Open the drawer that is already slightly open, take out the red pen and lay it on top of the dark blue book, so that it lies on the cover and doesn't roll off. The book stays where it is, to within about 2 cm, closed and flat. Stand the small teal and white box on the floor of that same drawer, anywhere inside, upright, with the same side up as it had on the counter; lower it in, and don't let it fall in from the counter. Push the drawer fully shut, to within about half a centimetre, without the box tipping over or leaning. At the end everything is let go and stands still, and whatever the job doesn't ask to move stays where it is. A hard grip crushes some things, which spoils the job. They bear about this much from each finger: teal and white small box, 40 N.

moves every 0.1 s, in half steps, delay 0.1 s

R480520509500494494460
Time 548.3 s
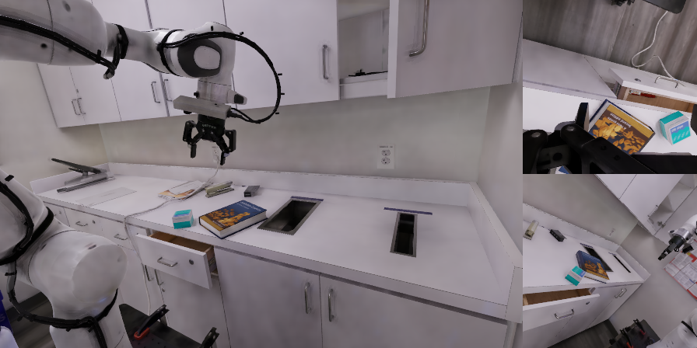C515 R457537429474596508406473522088e400480330

R461540517500488488460
R443560526501482482460
R435570526501478478460
R435572522503478474467
R456550510503484480477
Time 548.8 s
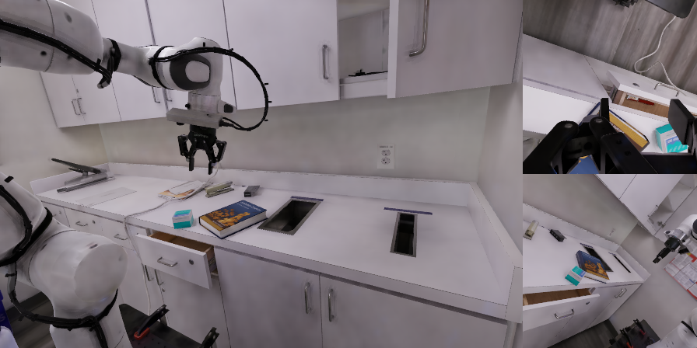C515 R449545434479598505403479514051e399480329

R456548508505486480487
R456550512505486478500
R447560516505482476500
R456548512503486480500
R454550514503486480500
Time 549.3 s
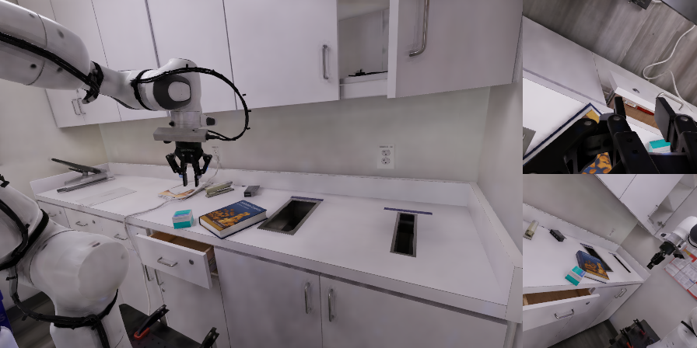C515 R438556437489599503401489502032e396481326

R457552516503486478500
R449560520505484476500
R460548513503488480500
R458548514503488480500
R457550518505486478500
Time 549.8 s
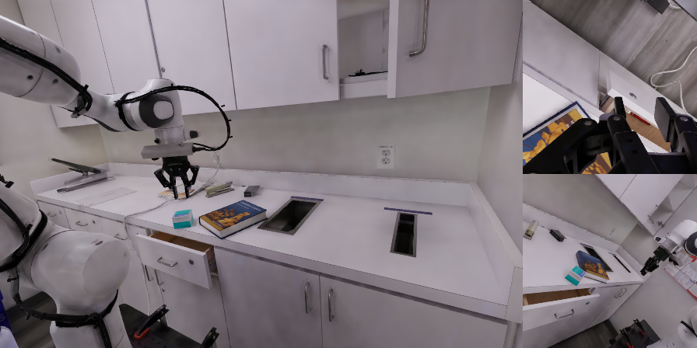C515 R429566441499600503400499492032e395482325

R449556522505482476500
R461546515503486480500
R459548518503486480500
R459552524503486480500
R451560530503484478500
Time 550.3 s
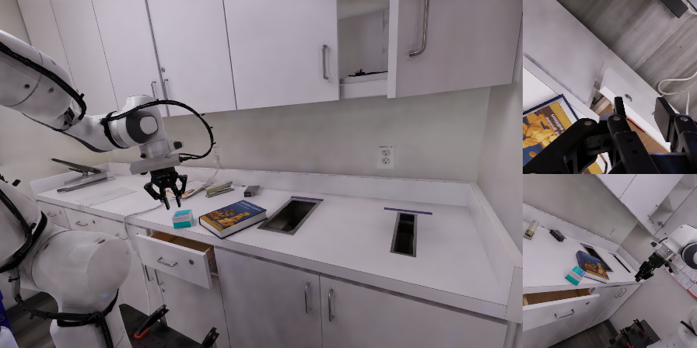C515 R419575445509599504402510481032e394481326

R461550523503486482500
R459552524503486482500
R457554528503484482500
R447560530503482480500
R457548526503486484500
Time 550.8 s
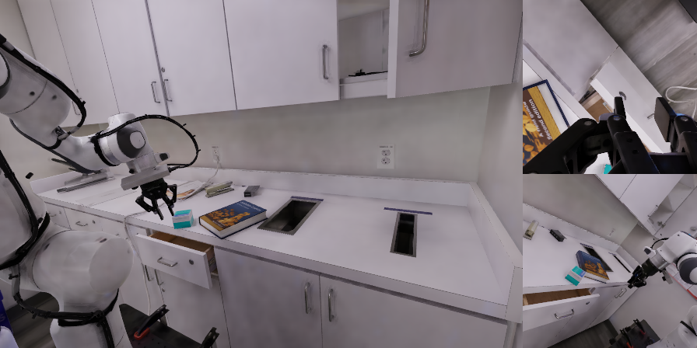C515 R410585449520598507406521471032e394480331

R455552526503486484500
R455554530503484482500
R447562532503482480500
R457550526501486484500
R457552530501486484500
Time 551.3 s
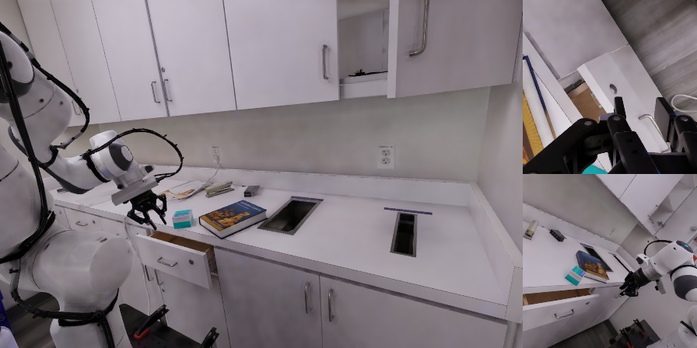C515 R400595453529595510413531461032e393478341

R459554538503484484500
R454560546503482482500
R461548539503486486500
R460554544502486488500
R458558550501486486500
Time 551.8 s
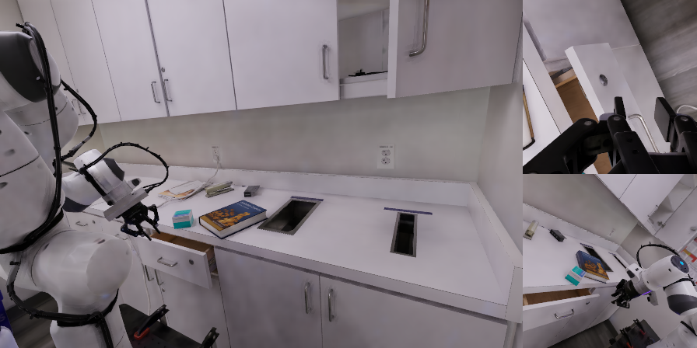C515 R392605456539591514422541452032e393478353

R452568556503482484500
R460556546502488490500
R462560545500488488500
R466562549499486484500
R462570555501484482500
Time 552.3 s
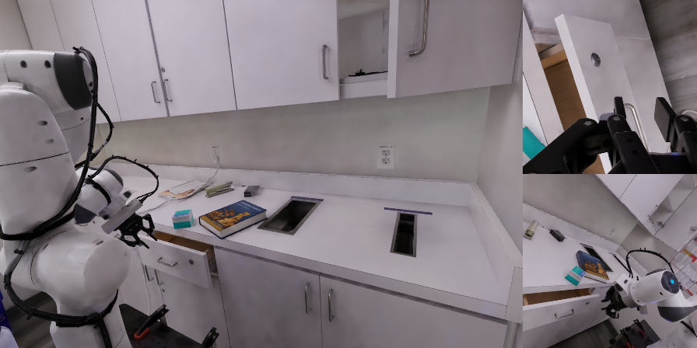C515 R385616462546587520432548444032e397480371

R466558545499490486500
R464562547499488486500
R468566553501486484500
R468570555501484480500
R474560547501488484500
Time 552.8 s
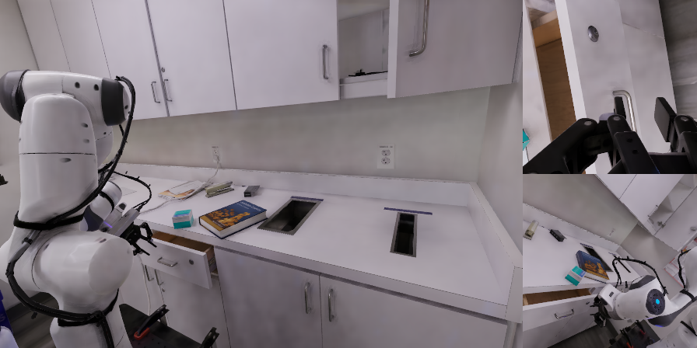C515 R380628469552582525444554437032e401487390

R478556543501490486500
R484548543504490488500
R487540540504492488500
R491534536504492488500
R491528532504494490500
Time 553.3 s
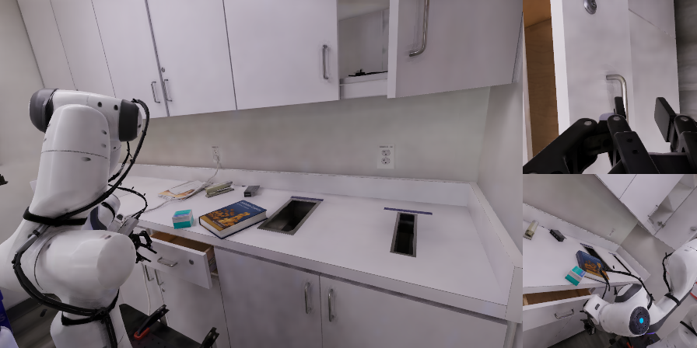C515 R376638474555578528453558433032e399496403

R493522528504496492500
R495518526504496492500
R495514524504496492500
R497514522504496492500
R497514522504496494500
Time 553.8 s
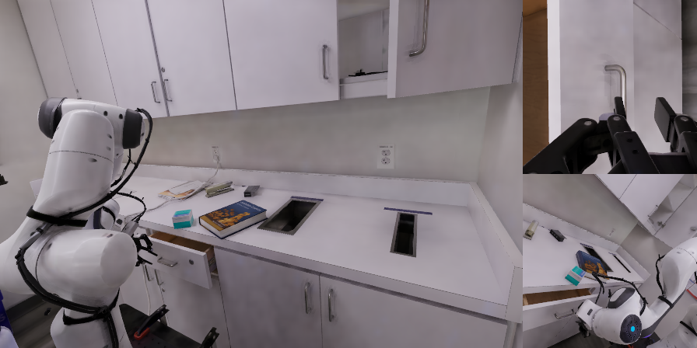C515 R375642477557576530457559431032e398501408

R497510520504496494500
R499506516506498496500
R501500514506500496500
R502498512504500496500
R502496512504500496500
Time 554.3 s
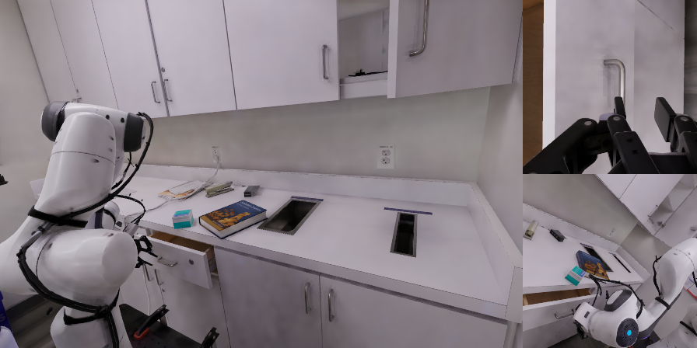C515 R374644478558576531459560431032e397503410

R502496510
R500498508
R500498506
R500500502
hold
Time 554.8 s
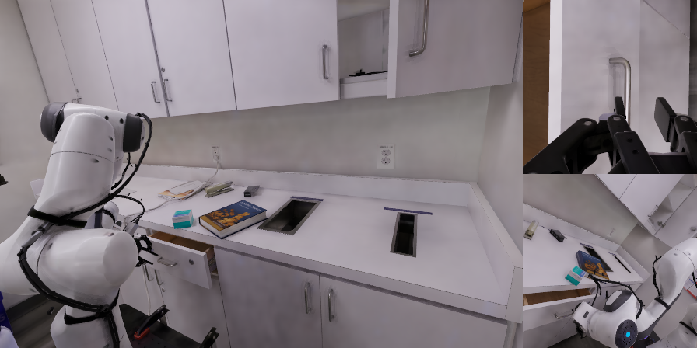C515 R374644479559574532460561432032e396503411

hold
hold
R511520516
R521540531
R528560543
R526574547
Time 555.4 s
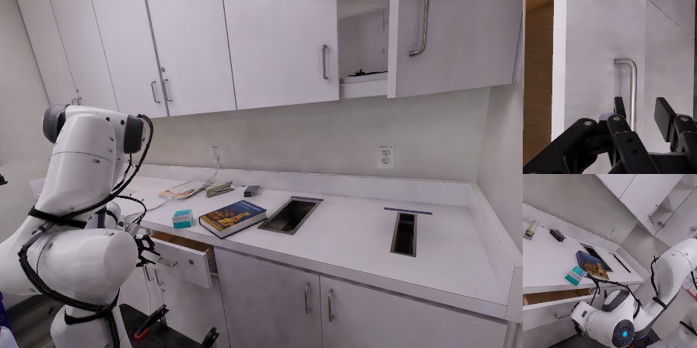C515 R377646482560573533461562432032e396505412

R515568539
R505558532
R495542524498498506500
R491528518500498506500
R488516510500498506468
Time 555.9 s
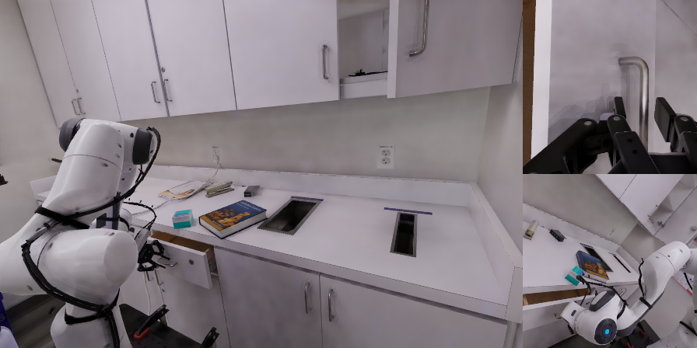C515 R382655488561572532462563432032e397513419

R490510508500498506468
R492506506500498506471
R492506504498498506481
R494504504498498506491
R494502504498498506491
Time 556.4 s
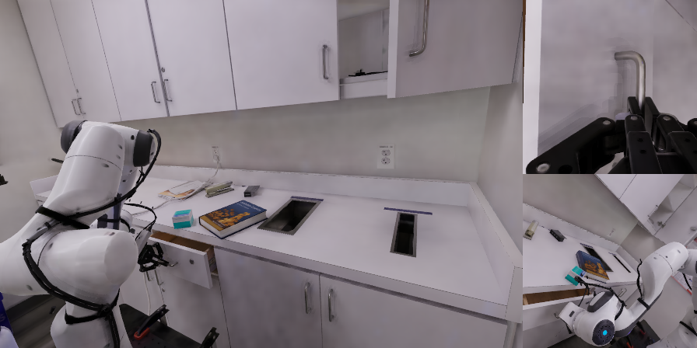C515 R381657489561572533462563432009e397514419

R483502485498498506491
R473502467
R458502440
R443502414
R436502404
R430502393
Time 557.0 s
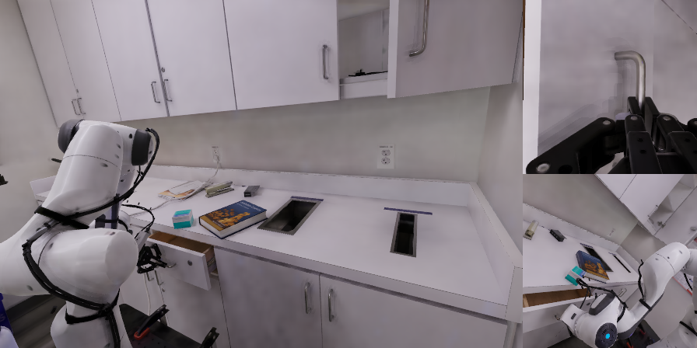C515 R379657485560572533462563433009e396513418

R428502387
R426502385
R438502406
R439502408
R439502408
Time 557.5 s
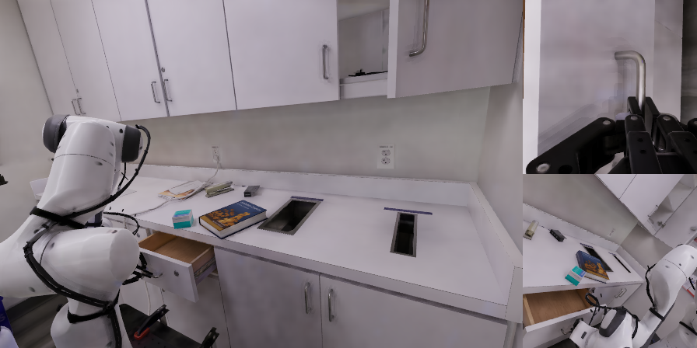C515 R370657470560573534462563433009e390510415

R438502406
R445502416
R447502420
R451502428
R456502436
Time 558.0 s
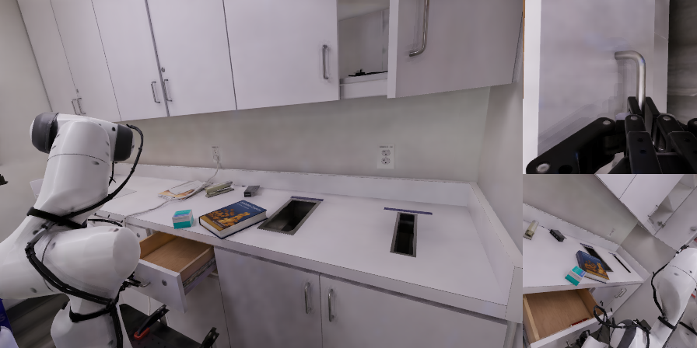C515 R363657458560573534462563432009e386509413

R460502443
R464502449
R466502455
R468502457
R470502459
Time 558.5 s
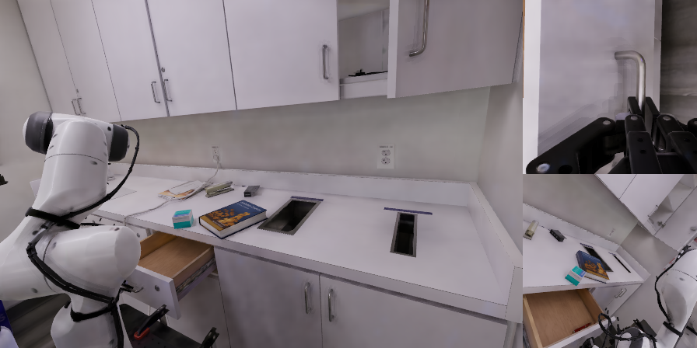C515 R360657452560573534462563432009e384508412

R470502459
R470502459
R473502463
R475502469496502502523
R477502473496502502523
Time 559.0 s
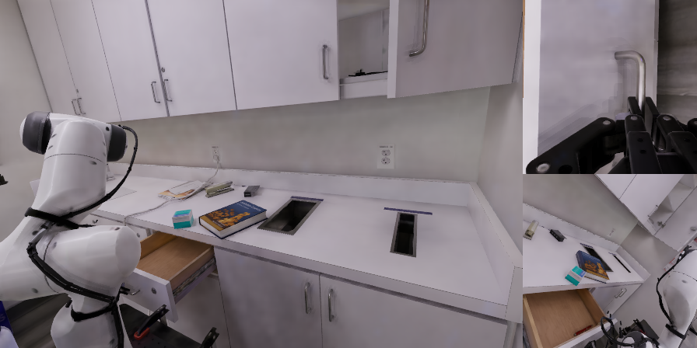C515 R358657449560573534462563432010e382508411

R481500475496502502522
R491498480498504500513
R497498482
R501498486
R504496490
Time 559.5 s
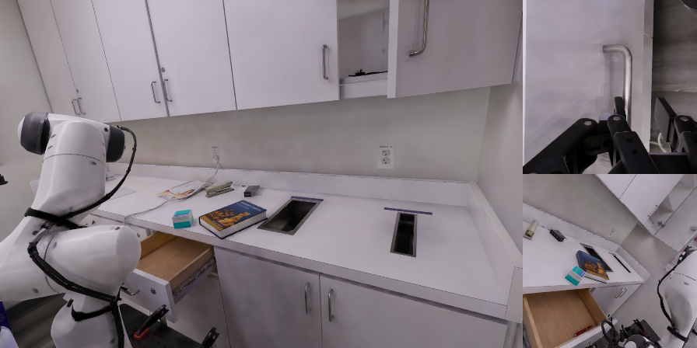C515 R355657447558574534461562432032e381508411

R504496494
R504496494
R504496496
R506496496
R506498498
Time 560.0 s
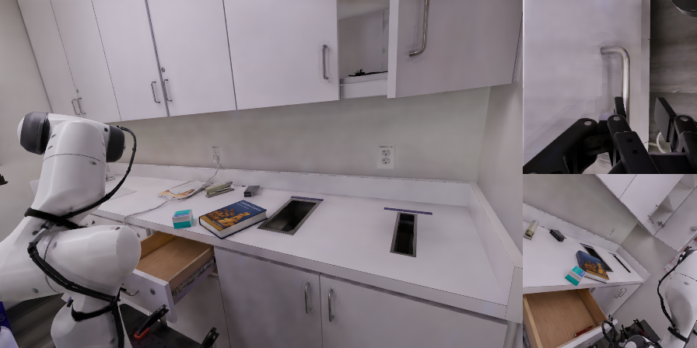C515 R354657446559574533460562432032e381508411

R506498500
R504498500
hold
hold
hold
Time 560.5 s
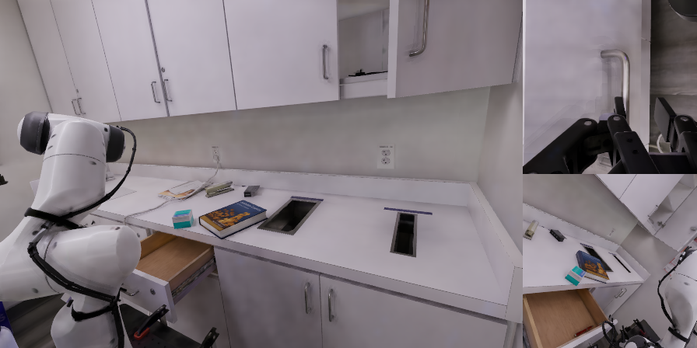C515 R355657446559574532460562432032e381508411

hold
R494478490
R487458478
R487432472494498508500
R489412472489496514500
R504398488479494525500
R516392503473492535500
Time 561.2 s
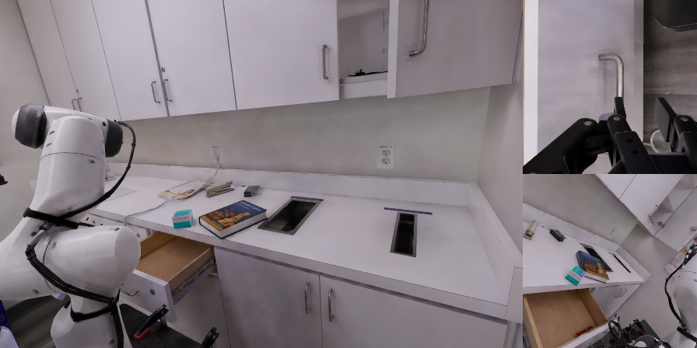C515 R352650441557577529458558430032e384502406

R531394515471492539500
R539396521472490541500
R545406522474490541500
R545416524475488541500
R553432532477488539500
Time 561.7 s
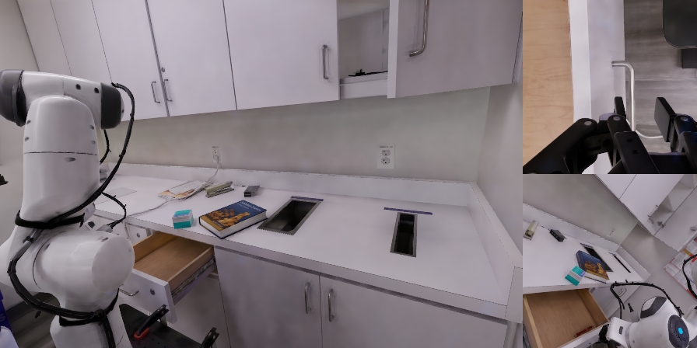C515 R355634442535593509447528420032e397486389

R557444538479488539500
R566462548479490539500
R570474553479490541500
R570490557479490541500
R568498562478490543500
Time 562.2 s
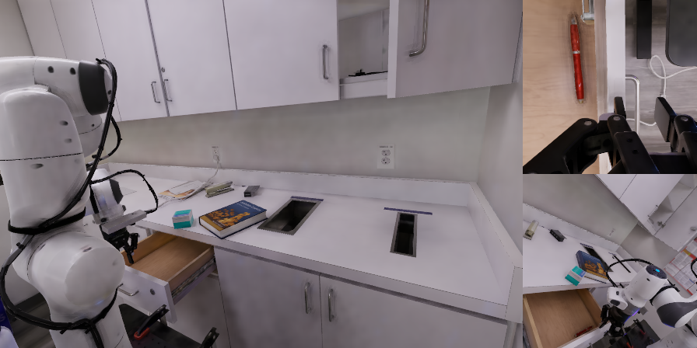C515 R368627447511599490447498416032e402481377

R558510562476492543500
R550520558472492545500
R540542559477494535500
R534556555485496527500
R522554547493496516500
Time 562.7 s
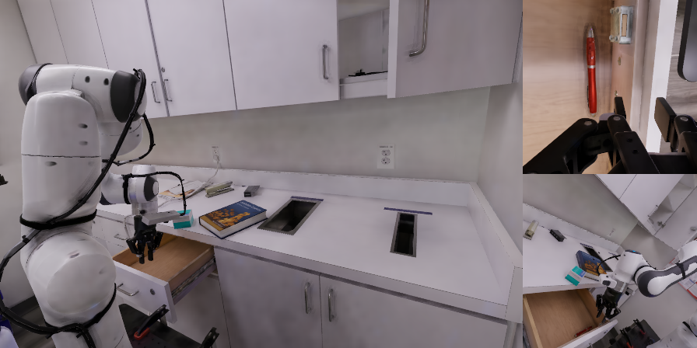C515 R381630454490596475452474416032e414486386

R517554537496494508500
R513548534500494502500
R513544532504494500500
R513542532506496498500
R513538534506496498500
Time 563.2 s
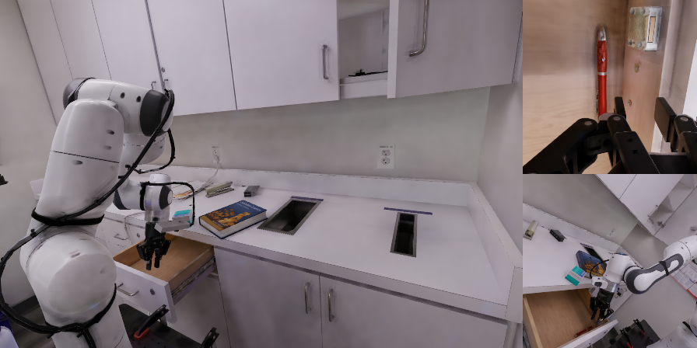C515 R383639456484594470454466418032e423493396

R513532534508498498500
R511530534508498498500
R511528534508498496500
R511528532508498496500
R511528532508498496500
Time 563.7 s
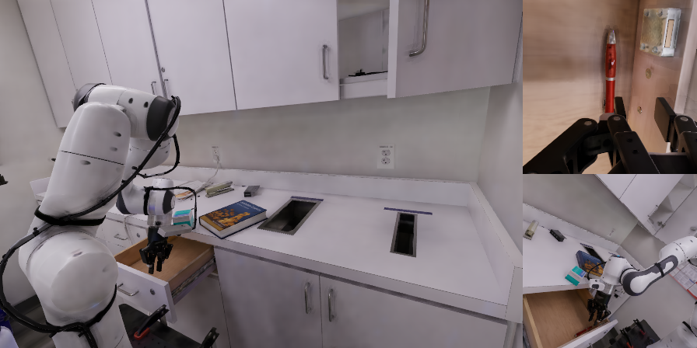C515 R384643456484594470455466417032e424496399

R511522530508500496500
R511516530508500496500
R509512530508500496500
R509510528508500496500
R509510528508500496500
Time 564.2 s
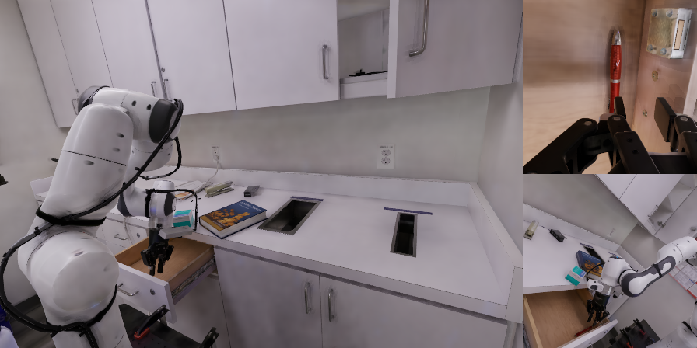C515 R384645457484594470456466417032e425497401

R509510528506500496500
R507508522504500496500
R505506516
R502504508
hold
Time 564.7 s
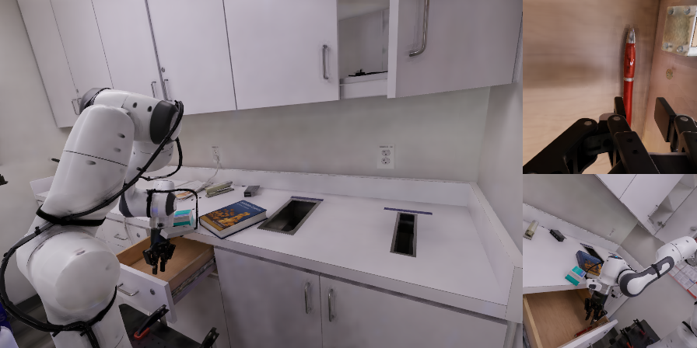C515 R385646460485595472455469416032e425498402

hold
hold
hold
R500514496498500502487
R502532492494500504487
R498550488494500504490
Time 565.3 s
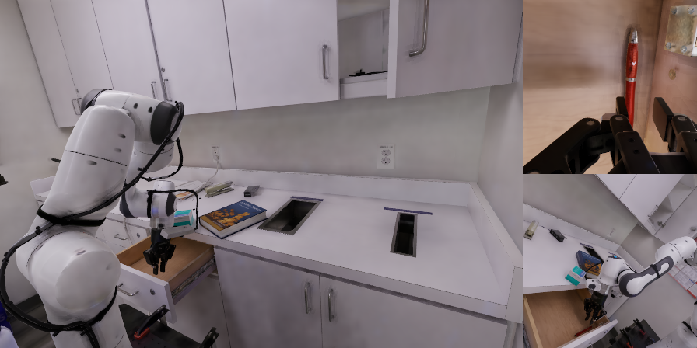C515 R385647460485595472455469417024e425499403

R493562486494500504500
R489560486496500504500
R488550488
R490536492
R492524496
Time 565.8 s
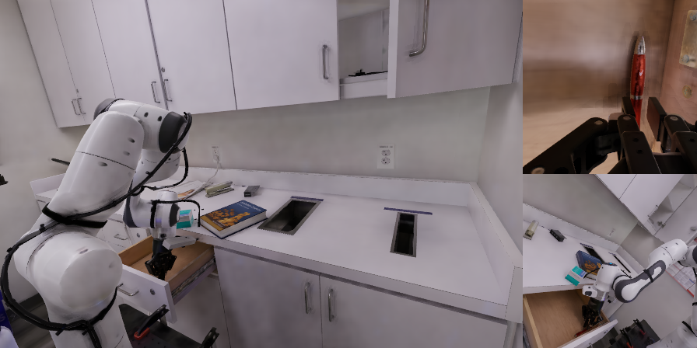C515 R385657457484594469455465418019e427505408

R496516498
R498512498
R498506500
R498504500
R500506504504500498500
R502506508508500496500
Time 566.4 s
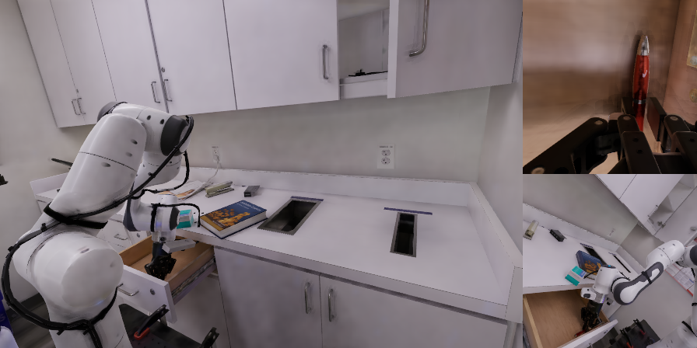C515 R384659457483594469455465418019e427506409

R507508514514498493500
R500500500500500500500
R500500500500500500500
R500500496
R500500496
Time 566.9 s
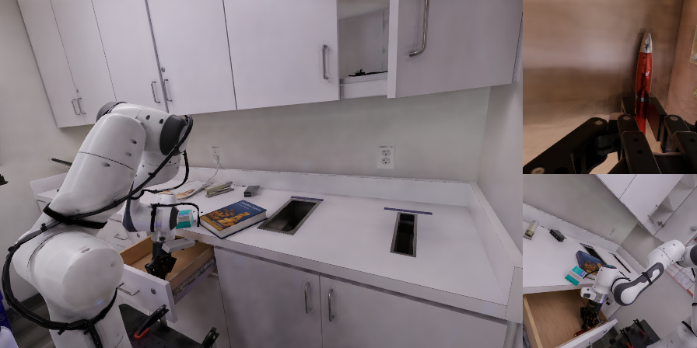C515 R384659458485595471455468417019e427506409

R500500496502500500500
R500500498506500498500
R500502498510500496500
R502502496514500493500
R502502494510500494500
R502500492508500496500
R502500492504500498481
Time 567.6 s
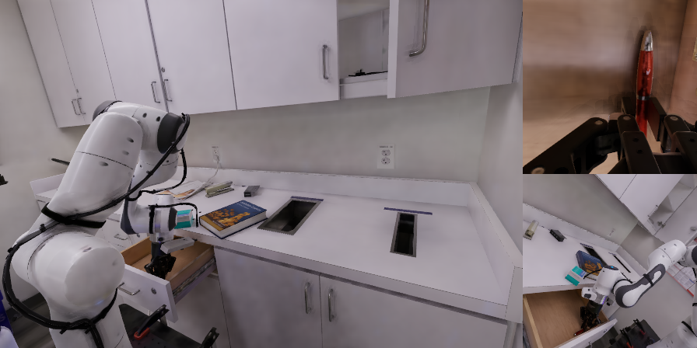C515 R384660459487596476454473416019e425505409

R502500490502500500481
R502500490502500500485
R502500490502500500490
R502500490502500498490
R502500490500500498490
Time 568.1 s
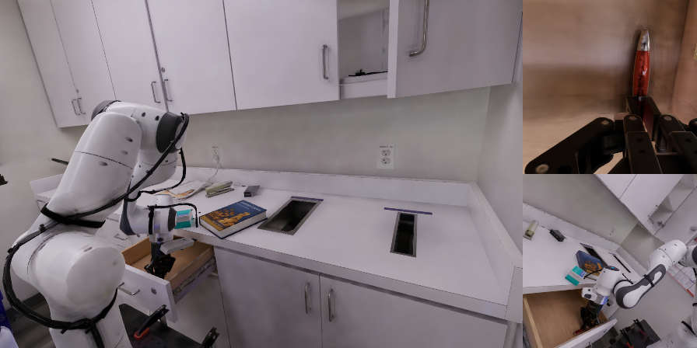C515 R384660459487596477454474415011e424505409

R504478494
R508458498
R512416508502500498490
R517378513504500498490
R524344511508498494490
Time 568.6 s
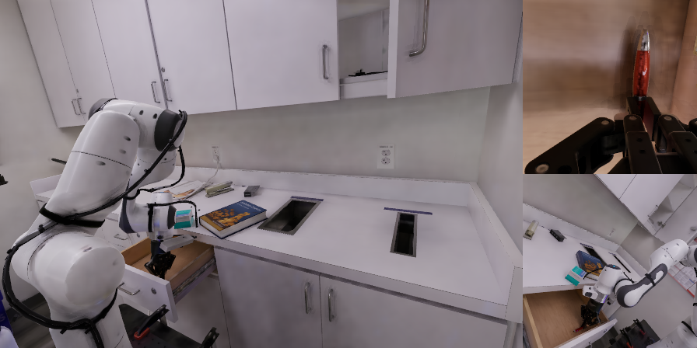C515 R385656462488597479453476415011e423502406

R532326507514498489490
R536320499517496485490
R538320491519496483490
R538334487517496483490
R537348483515498483490
